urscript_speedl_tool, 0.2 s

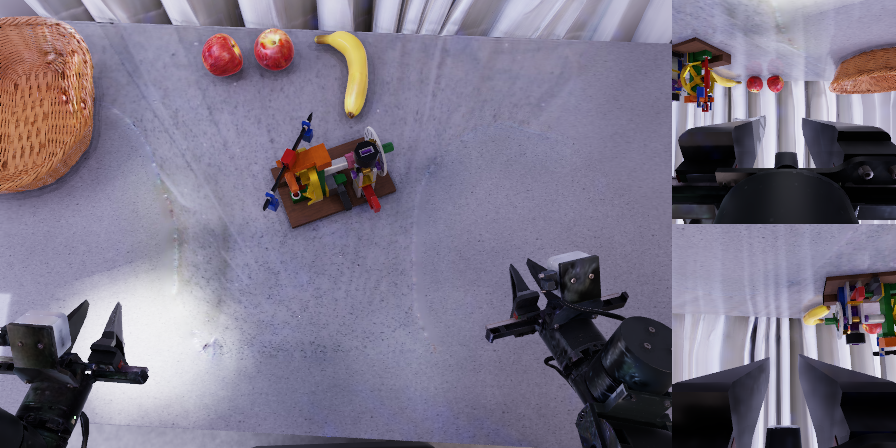R 243 593 147, -21 48 85, -97 -3 -23, 22. L -292 576 90, 6 41 91, -100 0 7, 38. Camera 766, 0 94 34, 100 0 0

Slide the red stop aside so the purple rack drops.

speedl(in_tool([0.014, -0.081, -0.139, 0.32, -0.26, 0.10]), a=5) # right
rq_move(187) # right
speedl(in_tool([0.000, 0.000, 0.000, 0.00, 0.00, 0.00]), a=5) # left
rq_move(136) # left
